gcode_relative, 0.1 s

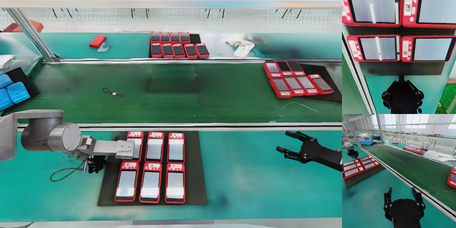R 298 -361 104, 64 66 -39, 71 -70 0, 70. L 256 260 11, 2 -4 -100, -100 -1 -2, 0. Camera 103 21 560, 56 -1 -83, -1 -100 1

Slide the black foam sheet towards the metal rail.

T2 G91 G1 X-0.1 Y-1.4 Z-0.1 A-0.2 B-0.2 C0.0 S0.0
